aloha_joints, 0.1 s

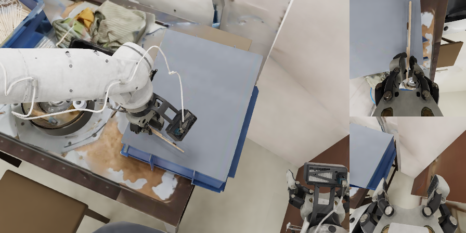R joints -83 -37 80 -139 -56 24 57, 443 -224 269, 87 16 -46, 26 -95 16, 109. L joints -39 -61 52 -93 13 -45 -26, 427 166 185, -3 -17 -99, -98 18 0, 7. Camera 180 -4 996, 34 14 -93, 38 -92 0
[-0.675, -1.068, 0.903, -1.622, 0.228, -0.781, -0.461, 0.05, -1.446, -0.647, 1.395, -2.432, -0.971, 0.426, 0.987, 0.91]

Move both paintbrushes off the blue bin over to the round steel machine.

[-0.732, -0.958, 0.946, -1.730, 0.280, -0.765, -0.464, 0.00, -1.548, -0.620, 1.380, -2.435, -1.039, 0.388, 0.865, 0.88]
